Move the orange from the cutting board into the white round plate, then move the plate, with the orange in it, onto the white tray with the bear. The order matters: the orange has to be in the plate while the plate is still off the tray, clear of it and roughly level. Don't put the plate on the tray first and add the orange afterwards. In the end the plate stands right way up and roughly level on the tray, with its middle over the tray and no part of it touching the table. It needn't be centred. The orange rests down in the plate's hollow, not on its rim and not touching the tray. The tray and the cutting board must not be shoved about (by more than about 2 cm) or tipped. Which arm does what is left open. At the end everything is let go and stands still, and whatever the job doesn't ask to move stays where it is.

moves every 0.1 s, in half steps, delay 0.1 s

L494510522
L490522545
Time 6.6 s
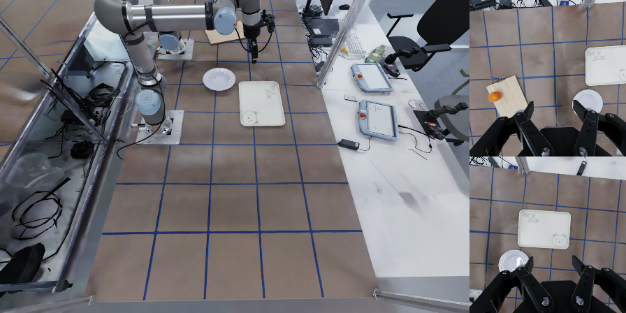C561 R529660475513599501510499401082 L527658598505600501499501400081

L479540585
L471556618
L465572650
L460582672499500502500
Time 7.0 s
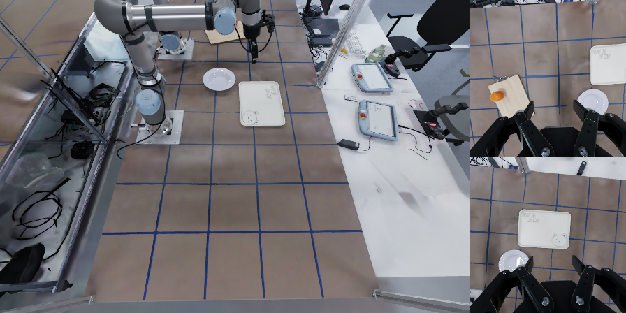C561 R529660475513599501510499401082 L525662607504600501499501400081

L455588686
L453592692
L451594696499500504500
L450596698
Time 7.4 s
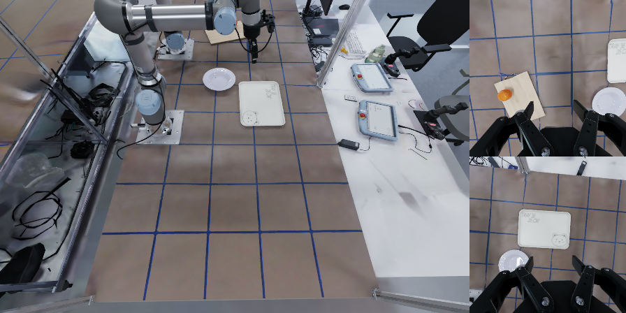C561 R529660475513599501510499401082 L521673628504600501499501400081

L450596698
L449596699
L450600698
L450600698499500504500
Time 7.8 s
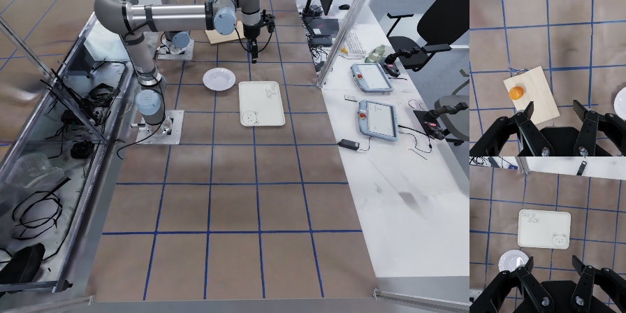C561 R529660475513599501510499401082 L515684653502600501499501400081

L453606695
L453612692
L456620676
L459626663
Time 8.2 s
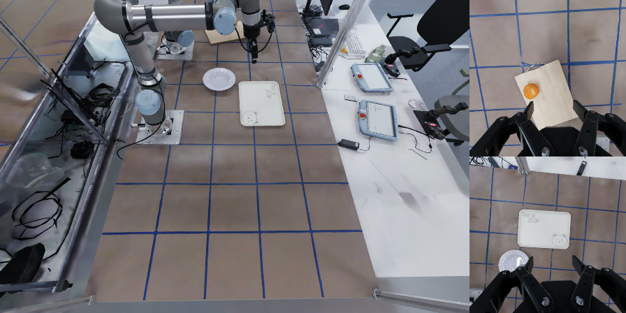C561 R529660475513599501510499401082 L510697676501600500499500400081

L468620623
L475612590
L484582555
L491554532
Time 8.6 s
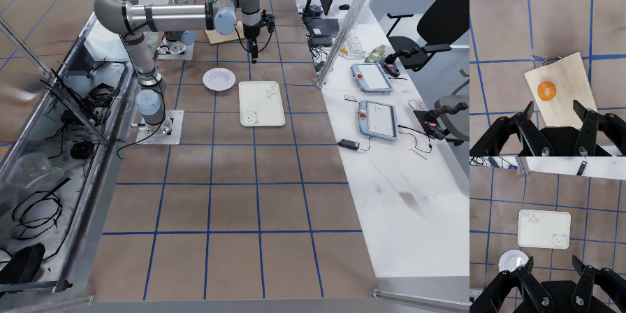C561 R529660475513599501510499401082 L506711692501600500499500400081

L494530516
L496516507
L497508503
L499504502
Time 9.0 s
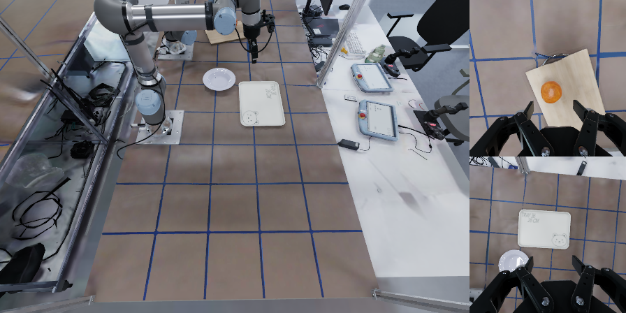C561 R529660475513599501510499401082 L505716695501600500499500400081

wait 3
L500524500
L500546500
L500578500
L498602499
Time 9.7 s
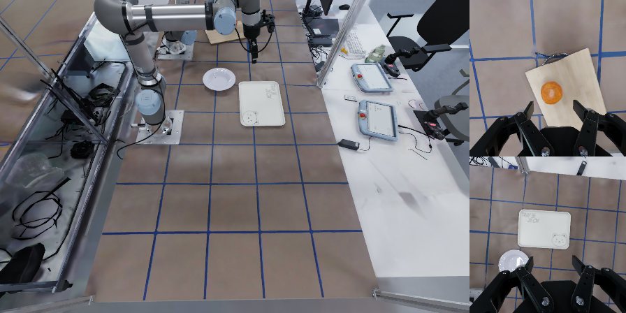C561 R529660475513599501510499401082 L505718695501600500499500400081

L498610499
L498610499
L498594499
L498578499
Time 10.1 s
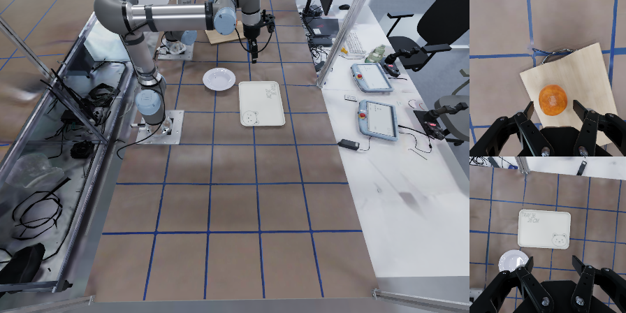C561 R529660475513599501510499401082 L505731695501600500499500400081

L498554499
L498534499
L498518499
L500510500
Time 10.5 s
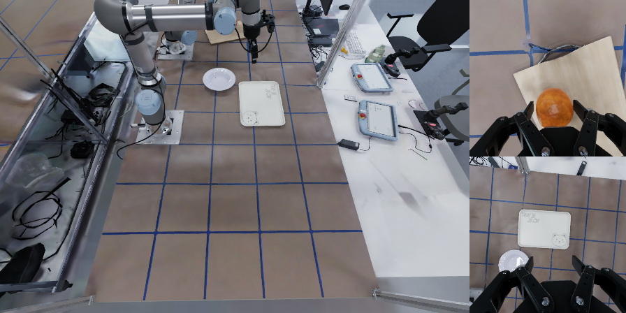C561 R529660475513599501510499401082 L504738695501600500499500400081

L500504500
hold
hold
hold
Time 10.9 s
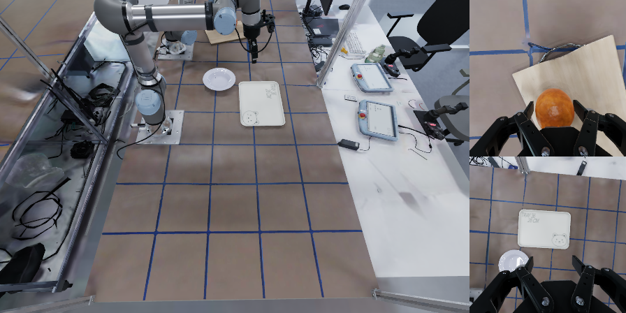C561 R529660475513599501510499401082 L504739695501600500499500400081

hold
R486522504509498502468 L500500500499500502460
R473546506516496506469 L500500500499500502460
R451582513535490512469 L500500500499500502460
R433610516554486517490
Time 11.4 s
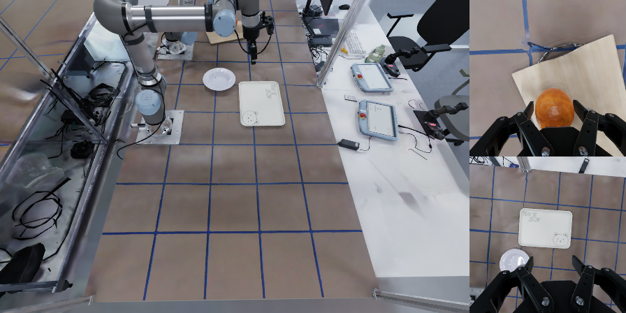C561 R528662476511599504511502401078 L504739695500600500499500400076

R424626521568482522476 L500498500500500500460
R419632523578480526492 L500500500500500500460
R421630524586480527500 L500474500500500500460
R422628525587480528500 L500448500500500500460
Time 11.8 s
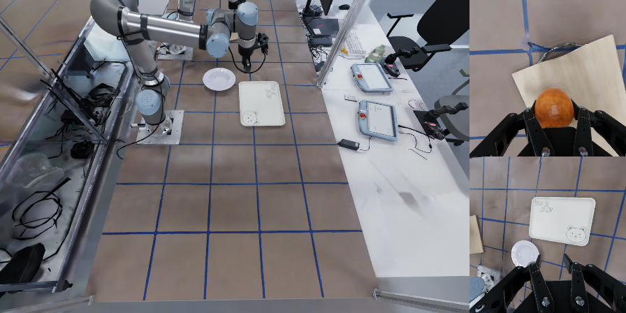C561 R519677478501596529517529406051 L504739695500600500499500400063

R427626526590480528500 L499404489
R428626528591480529500 L498364477
R428630531591480529500 L492354432
R429634533591480529500 L486356388
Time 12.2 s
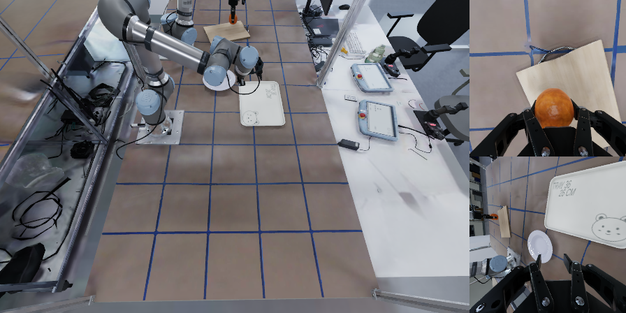C561 R510693481485578561519563424050 L504730694500600499499499400063

R433642540586482527500 L479388344
R437650546580482524500 L475418312
R449634546558488519500 L470452291
R462618544539492513500 L468472281
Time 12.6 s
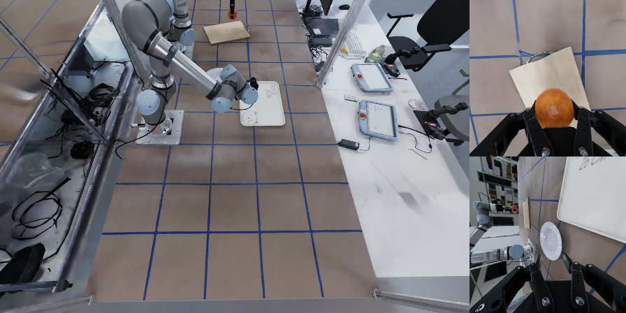C561 R502710486471549582516587453050 L502715677500600500499500400063

R475582532522496508500 L466486277
R484552521510498504500 L466494274
R491530513 L464498273
R496514507 L464498273
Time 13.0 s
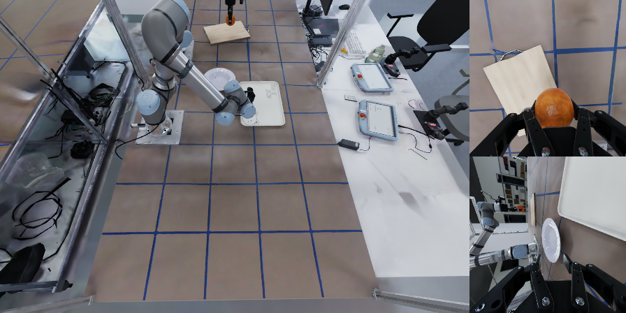C561 R498721490467537587513593465050 L499713651500600500499500400063

R497508503 L464500273
R499504502 L464500273
L464500273
L463500272
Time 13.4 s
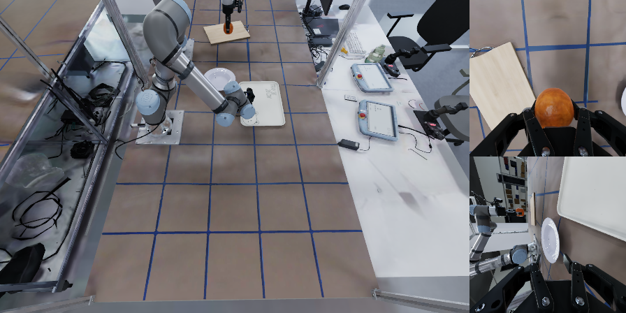C561 R498722490467537587513593465050 L495713623500600500499500400063

L463498272
L463498272
L463498272
L465498271
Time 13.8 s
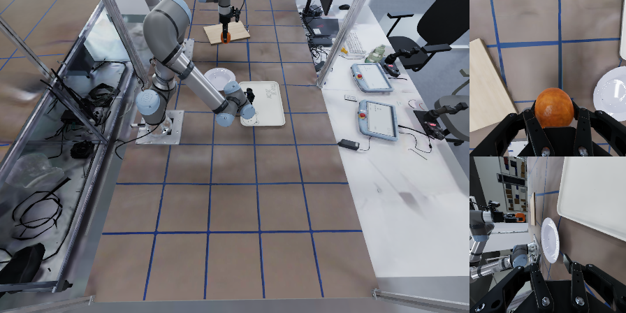C561 R498723490467537587513593465050 L491713596500600500499500400063

L467498273
L468498271
L467504270
L467510270
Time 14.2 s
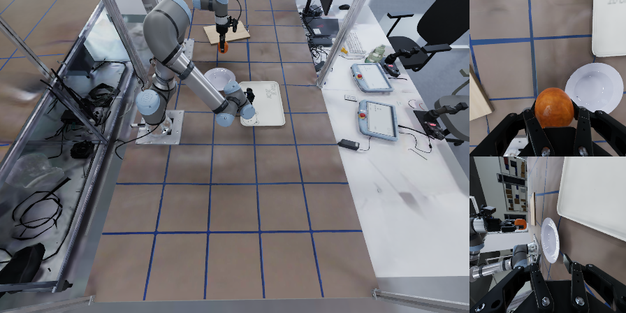C561 R498723490467537587513593465050 L487713568500600500499500400063

L468532287
L470550302
L477568353
L484578396
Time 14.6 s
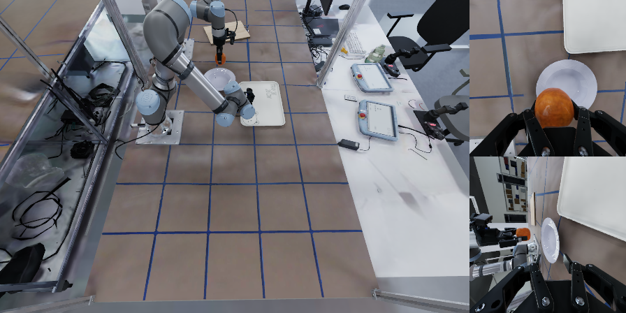C561 R498723490467537587513593465050 L484716543500600500499500400063

L490562438
L495544466
L496526483
L497514492
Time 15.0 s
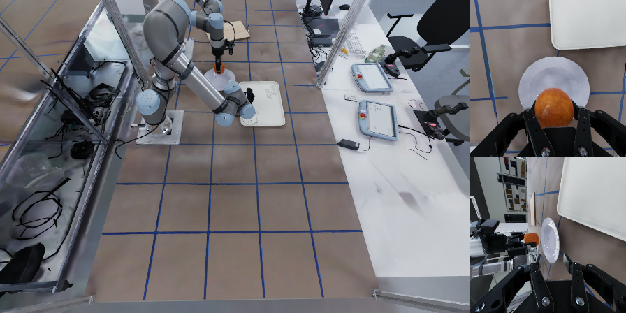C561 R498723490467537587513593465050 L482724533500600500499500400063

L498506496
L498502496
L498502499
hold
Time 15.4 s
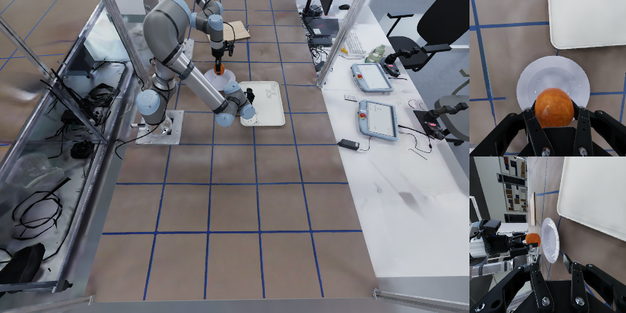C561 R498723490467537587513593465050 L482725533500600500499500400063

L498526496
L498550496
L498574493
L497588492
L495584493
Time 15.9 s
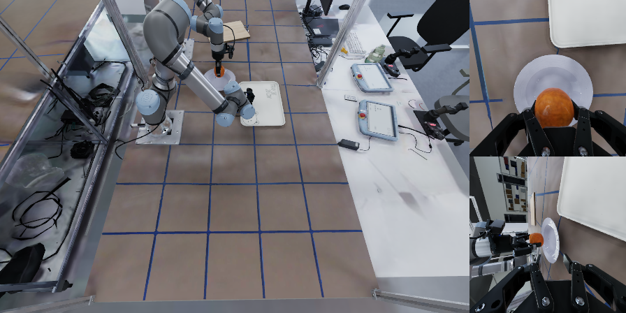C561 R498723490467537587513593465050 L482730532500600500499500400063

L497574495
L497552495
L497532497
L497518497
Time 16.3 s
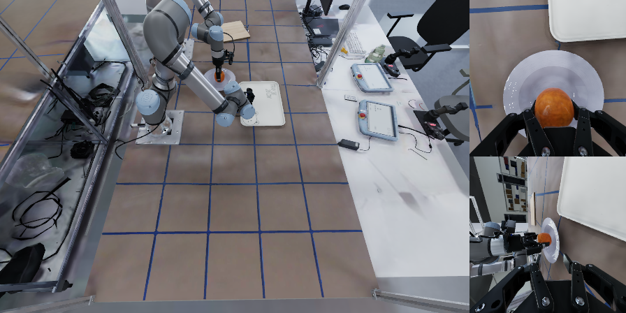C561 R498723490467537587513593465050 L482739532500600500499500400063

L498508499
L498504499
hold
hold
